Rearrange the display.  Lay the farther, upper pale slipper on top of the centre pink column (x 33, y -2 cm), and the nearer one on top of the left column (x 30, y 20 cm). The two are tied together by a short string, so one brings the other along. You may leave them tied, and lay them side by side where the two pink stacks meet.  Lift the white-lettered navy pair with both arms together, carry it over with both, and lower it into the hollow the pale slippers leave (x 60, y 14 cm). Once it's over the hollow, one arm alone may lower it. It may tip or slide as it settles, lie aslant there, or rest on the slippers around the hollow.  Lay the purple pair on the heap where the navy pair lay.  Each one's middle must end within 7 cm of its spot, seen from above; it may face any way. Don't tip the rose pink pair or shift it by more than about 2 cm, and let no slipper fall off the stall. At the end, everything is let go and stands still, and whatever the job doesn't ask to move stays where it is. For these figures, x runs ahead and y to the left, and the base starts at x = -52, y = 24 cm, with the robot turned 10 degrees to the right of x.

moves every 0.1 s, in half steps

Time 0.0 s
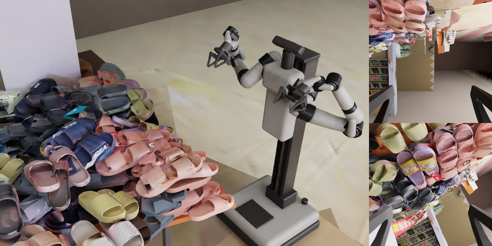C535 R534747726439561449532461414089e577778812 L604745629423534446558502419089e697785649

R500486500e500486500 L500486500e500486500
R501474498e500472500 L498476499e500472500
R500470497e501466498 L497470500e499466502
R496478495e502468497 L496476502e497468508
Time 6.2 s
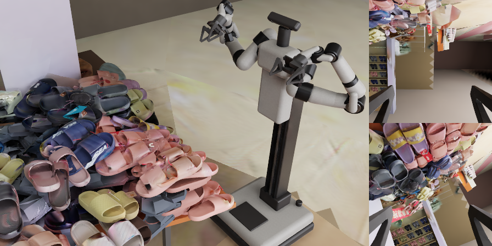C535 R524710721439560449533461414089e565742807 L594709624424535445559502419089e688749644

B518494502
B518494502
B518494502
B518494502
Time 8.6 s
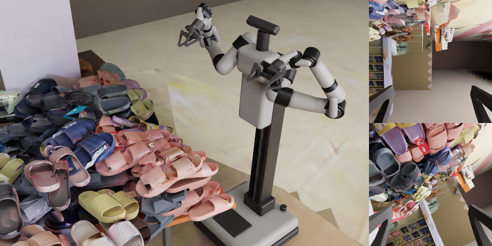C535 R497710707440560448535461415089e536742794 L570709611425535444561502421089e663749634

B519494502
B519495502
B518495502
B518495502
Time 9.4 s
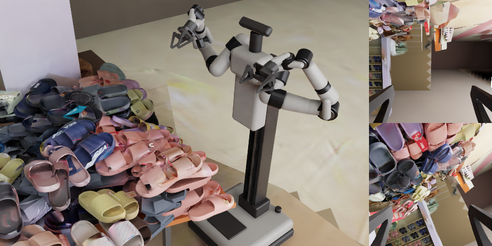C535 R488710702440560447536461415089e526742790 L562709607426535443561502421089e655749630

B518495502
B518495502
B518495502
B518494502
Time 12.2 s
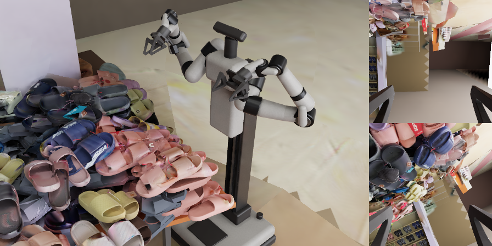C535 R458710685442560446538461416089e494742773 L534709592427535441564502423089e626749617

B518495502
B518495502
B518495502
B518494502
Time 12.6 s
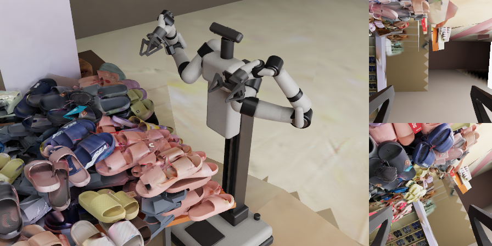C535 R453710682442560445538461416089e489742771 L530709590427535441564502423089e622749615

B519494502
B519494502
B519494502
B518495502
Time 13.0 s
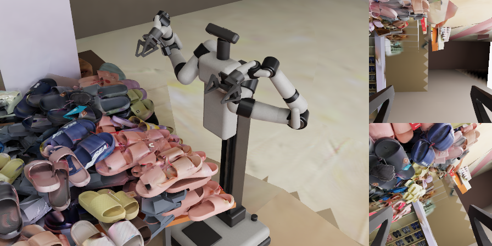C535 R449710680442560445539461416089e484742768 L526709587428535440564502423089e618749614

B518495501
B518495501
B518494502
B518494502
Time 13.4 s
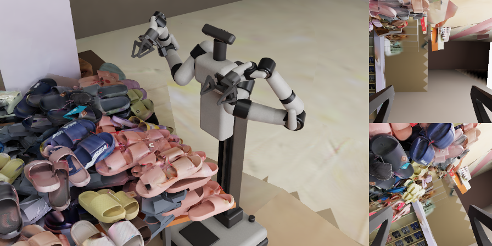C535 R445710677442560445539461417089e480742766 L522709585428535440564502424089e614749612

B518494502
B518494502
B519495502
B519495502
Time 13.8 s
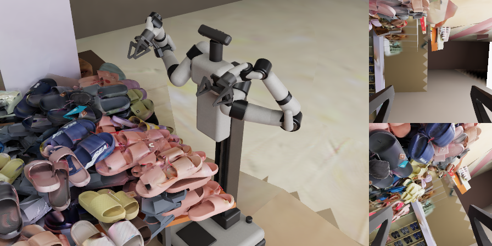C535 R440710675443560445539461417089e475742764 L518709583428535440565502424089e610749610

B519495502
B518494502
B513495501
B508496501
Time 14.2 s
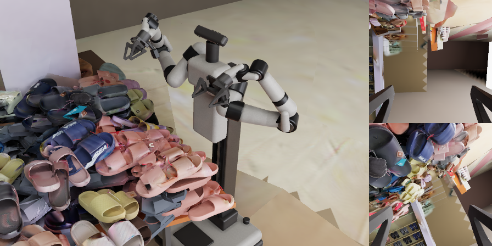C535 R436710672443560445540461417089e471742761 L514709581428535440565502424089e606749608

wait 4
Le500498500
L497496500503502503500e498498499
L494494500509504505500e498498496
L494490500512506508500e497500495
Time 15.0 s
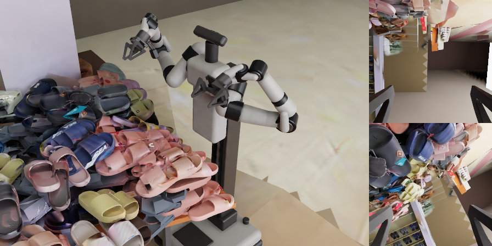C535 R436710672443560445540461417089e470742761 L514709580427535441564504424089e606749607

L493486502516510511500e495502493
L490482505521512515500e494502492
L492478503524514518500e492504491
L492472503527516521500e491504489
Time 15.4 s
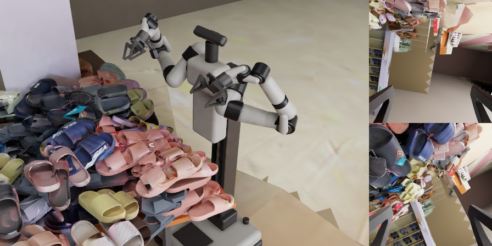C535 R436710672443560445540461417089e470742761 L512706581420536453556521420089e604749606

L493466502530518523500e489504485
L493460502533520526500e487504484
L494454500536520528500e486506483
L497448497538522530500e484506481
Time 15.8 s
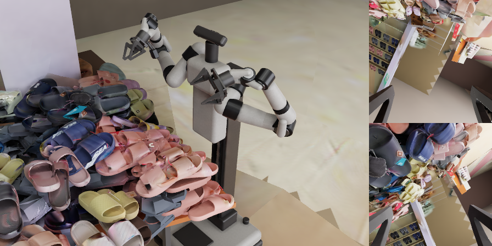C535 R436710672443560445540461417089e470742761 L510699581409531473540548422089e602751603

L500444494541524532500e483506480
L503436490544524535500e482506482
L507432485545526536500e479506479
L510428479546528539500e475506476
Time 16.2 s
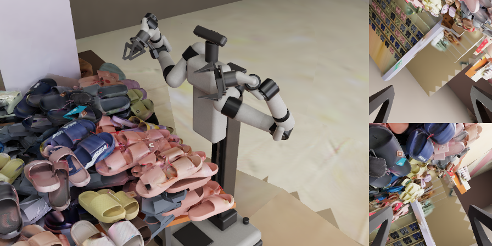C535 R436710672443560444540461417089e470742761 L510688578401513497512577437089e598752598

L513424472547528540500e473506477
L518422463550528540500e471504475
L521422454551530541500e470504474
L521426444554532541500e467504474
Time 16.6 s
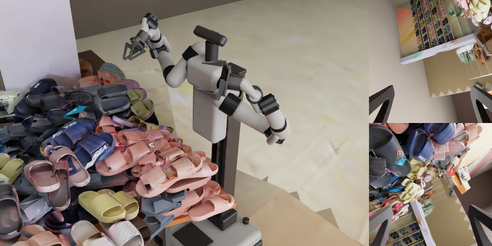C535 R436710672443560444540461417089e470742761 L513675569403484517479593470089e592753594

L520432433557532541500e464502474
L515438424557530541500e462500473
L509446416558532539500e460498473
L500456408561534536500e457494474
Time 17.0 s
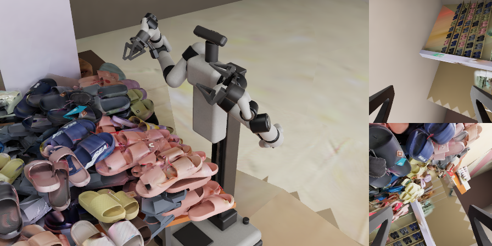C535 R436710672443560444540461417089e470742761 L514665552416450523453587517089e585754588

L490466402561532534500e454492474
L475478400562532532500e453490475
L458490401563534528500e450488476
L440504404563534522500e449484477
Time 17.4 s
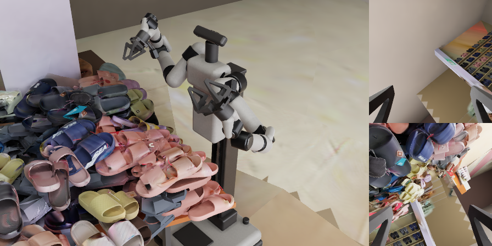C535 R436710672443560444540461417089e470742761 L507664531433427512448558563089e576752583

L422516410564532518500e447480479
L403526420565532513500e447478481
L386538434562534508500e446474483
L373546449560532501500e446470486
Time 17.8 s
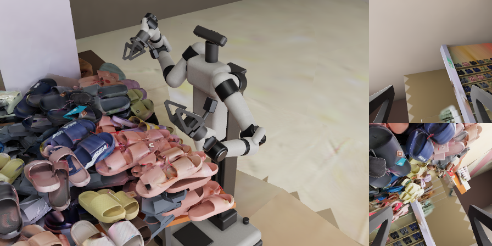C535 R436710672443560444540461417089e470742761 L486673514437423491463519591089e566748580

L363556467558530497500e448468487
L354562489555530492500e448466490
L347574506553530485500e448464493
L349578523550526482500e451462495
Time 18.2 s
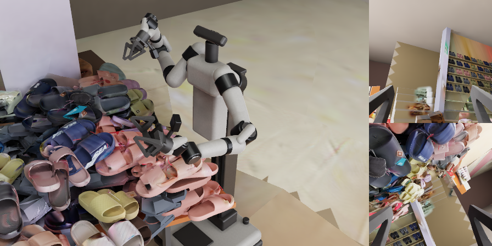C535 R436710672443560444540461417089e470742761 L456691511427436476482483597089e556742578

L354584541546524477500e452460498
L360592556542524473500e455460501
L373596565537522469500e456458502
L388602572533520465500e459458505
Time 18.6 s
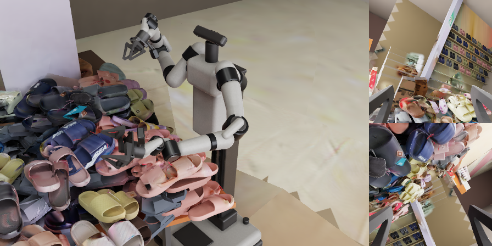C535 R436710672443560444540461417089e470742761 L429714521412461472490458590089e548735578

L402602577528516464500e462456507
L421602577525514461500e464456508
L436604577520512459500e467458511
L456600570514510459500e470458511
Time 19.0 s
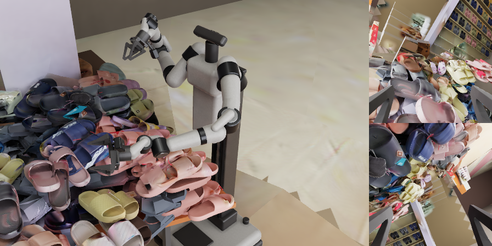C535 R436710672443560444540461417089e470742761 L415738536403493476483447583089e541728580

L471600562513506461500e471458512
L486596554511504459500e474458515
L497588547505504460500e477460515
L508578536503502463500e480462514
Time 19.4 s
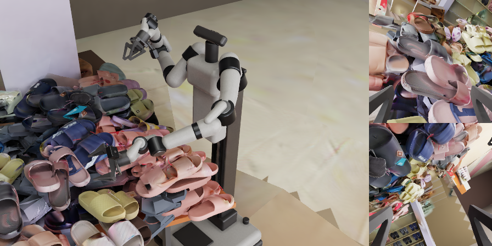C535 R436710672443560444540461417089e470742761 L414760545405522479470448580089e537721582

L518572526502500464500e483464514
L525564516499498465500e483466514
L529554509496498468500e485466514
L531546503495498472500e487468515
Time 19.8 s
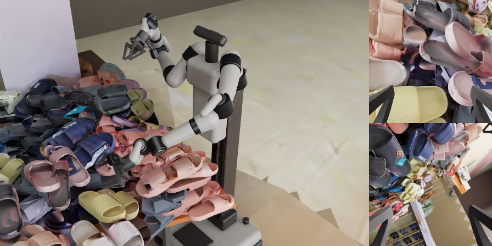C535 R436710672443560444540461417089e470742761 L420774547413544477457458580089e534715585

L533540499497496473500e488472514
L532530496495496475500e490474512
L529522493494496479500e491476511
L528518492494496482500e494480510
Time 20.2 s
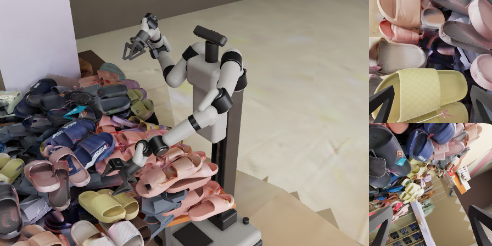C535 R436710672443560444540461417089e470742761 L427781545422556472448468580089e533711587

L525514492496496483500e495482509
L520508496498498487500e496484507
L514504496497498492500e496488505
L508504499e497492503
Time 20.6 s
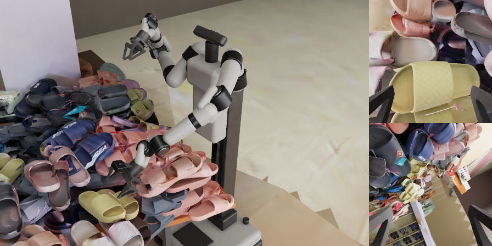C535 R436710672443560444540461417089e470742761 L431783543427561469445474579089e532709588

L503502503e497494503
L499498504
L497496503
L497498503
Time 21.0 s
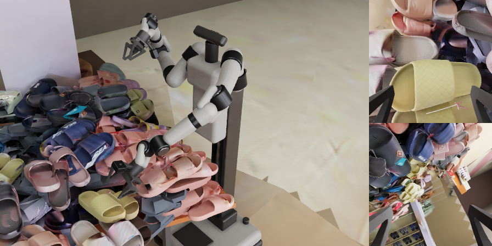C535 R436710672443560444540461417089e470742761 L431784543427562469445474579089e532709588

L500498503
hold
L499496502
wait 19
L497504500
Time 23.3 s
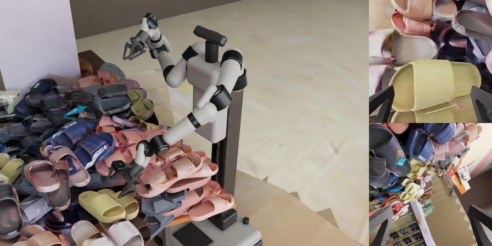C535 R436710672443560444540461417089e470742761 L431784544427562469445474579089e531709588

L493512499500498497500
L486526498498494496500
L480538502497492495500
L478548510498494496500
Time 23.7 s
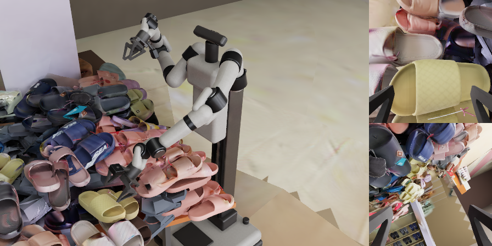C535 R436710672443560444540461417089e470742761 L428789543431563465440478577089e527713589

L475546510498496496500e470542504
L479538509e479538503
L487536512
L491534513
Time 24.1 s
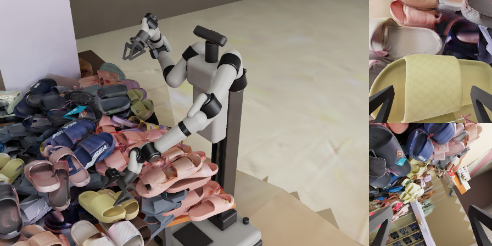C535 R436710672443560444540461417089e470742761 L425797545433564463439480576089e523719590

L490528512
L488522511
L489520509
L492512506
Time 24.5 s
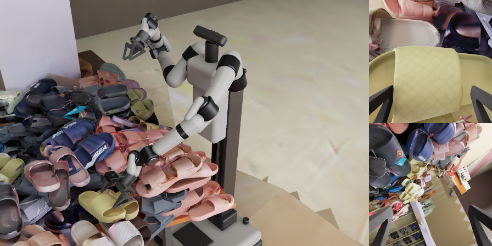C535 R436710672443560444540461417089e470742761 L423802547433564463439480577089e520723591

L495508503
L496502502
hold
hold
hold
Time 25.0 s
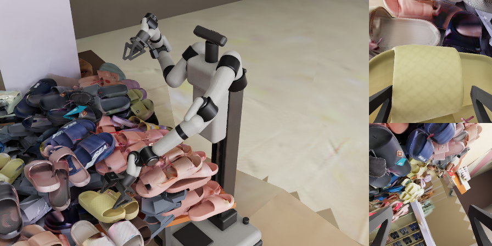C535 R436710672443560444540461417089e470742761 L423803547433564463439480576089e520723592

hold
hold
hold
hold
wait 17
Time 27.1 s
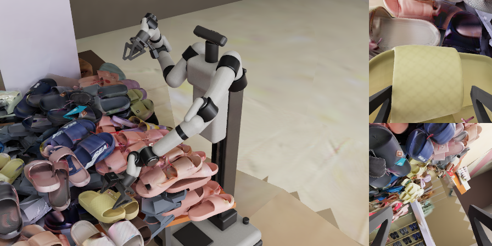C535 R436710672443560444540461417089e470742761 L423803547433564463439480576089e520724592

L500498500500498500460
L500498500500498500460
L497496503502500501460
L497496503500502500460
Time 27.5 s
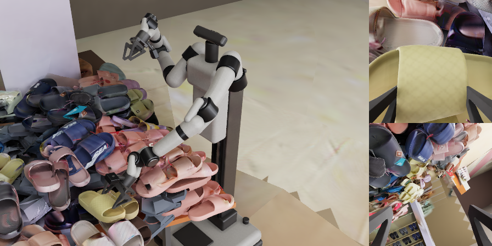C535 R436710672443560444540461417089e470742761 L424803546434564462437480576074e520724592

L497496503500502500460
L499496502500500500460
L499496502500500500460
L499496502
L500496503
L499496502
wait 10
L501492498
L503488497
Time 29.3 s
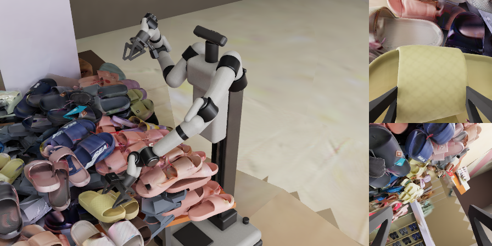C535 R436710671443560444540461417089e470742761 L424803546434564462437481576073e520724591

L507478492
L510468485500500503490
L518452473
L525440458
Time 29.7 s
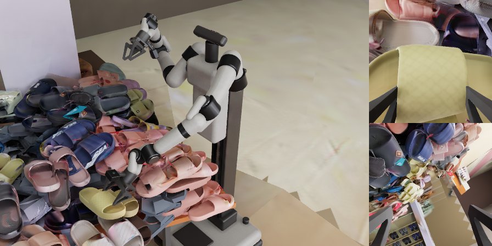C535 R436710671443560444540461417089e470742761 L424798547433564464439479577073e523720590

L528422453
L536414444497498500490
L538400450498504499490
L537390458497508497490
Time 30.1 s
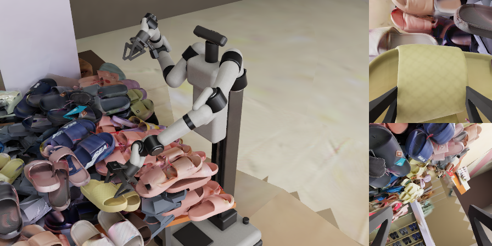C535 R436710672443560444540461417089e470742761 L428784544432566468443479579073e528710589

L535376469497516495490
L530368478498524493490
L526370488498528490490
L522374493498530490490
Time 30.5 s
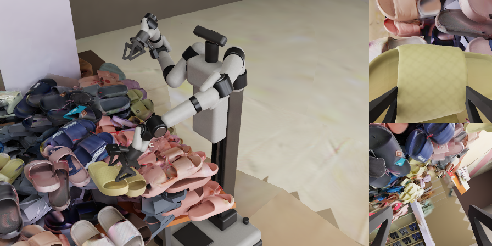C535 R436710672443560444540461417089e470742761 L433764546432572484460482590073e533697592

L521394503498530493490
L519416514498530493490
L521446531501532490490
L521460534501532490490
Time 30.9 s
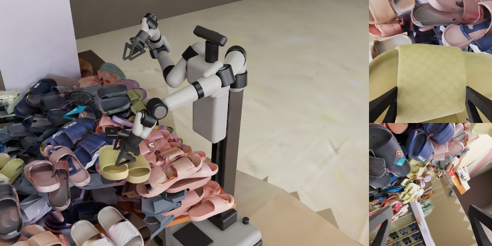C535 R436710672443560444540461417089e470742761 L436752553436577502482483597073e535689596

L521468540501532490490
L522474545499532489490
L519478551500534487490
L518478550502534489490
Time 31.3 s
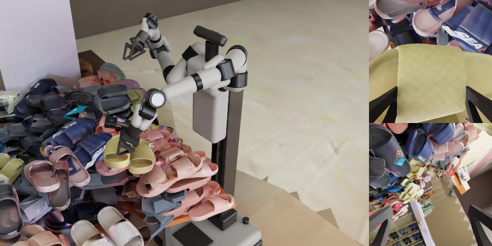C535 R436710672443560444540461417089e470742761 L438748566446582519506481598073e535685600

L518476547501534490490
L520478547499534489490
L519486551500534487490
L515492556501534490490
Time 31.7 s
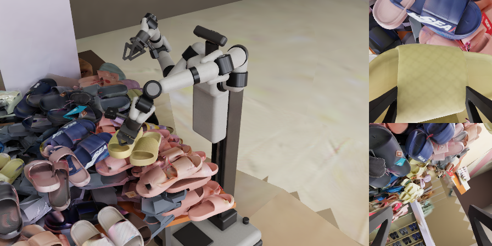C535 R436710672443560444540461417089e470742761 L441748579461586533530478593073e534682603

L515506563501534490490
L518516565502534489490
L518524568502536489490
L518528571501536490490
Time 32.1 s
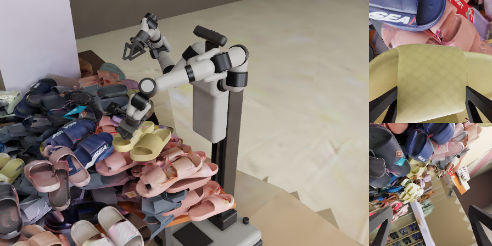C535 R436710672443560444540461417089e470742761 L444753595479588543551473582073e532681605

L516526561501530490490
L514522551501526490490
L509512529500518494490
L507506517500512497490
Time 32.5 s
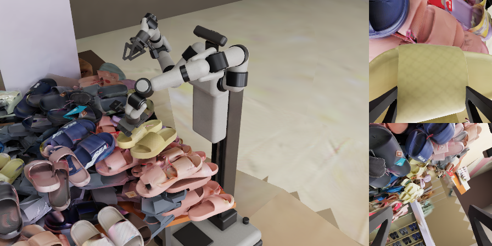C535 R436710672443560444540461417089e470742761 L446759607492588546563468571073e529681606

L504498498
L504494490
L502492486
L502490486
L502490486
L502490486
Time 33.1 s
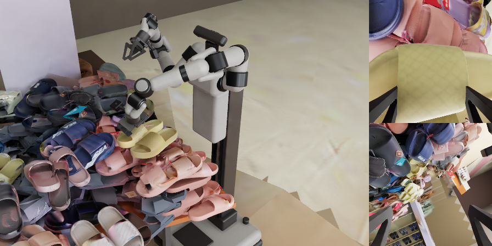C535 R436710672443560444540461417089e470742761 L447760608494588547564468570073e529681607

L500492487
L499494492
L498494493
L500496494
